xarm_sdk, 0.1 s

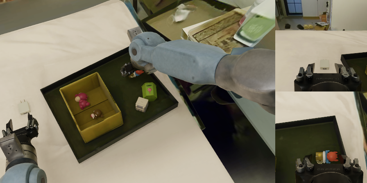R 773 -150 40, 42 -4 -90, -3 -100 4, 71. L 719 272 94, 90 0 -44, 0 -100 0, 55. Camera 186 104 892, 49 -22 -84, -41 -91 0
right.set_servo_cartesian([773.0, -149.9, 39.6, 177.7, -25.2, -0.5])
right.set_gripper_position(582)
left.set_servo_cartesian([719.1, 271.7, 93.9, 179.5, -63.7, 0.3])
left.set_gripper_position(450)

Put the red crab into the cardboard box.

right.set_servo_cartesian([772.8, -150.5, 33.8, 177.4, -24.9, -0.3])
right.set_gripper_position(584)
left.set_servo_cartesian([708.3, 268.7, 126.0, 179.3, -64.0, 0.2])
left.set_gripper_position(454)
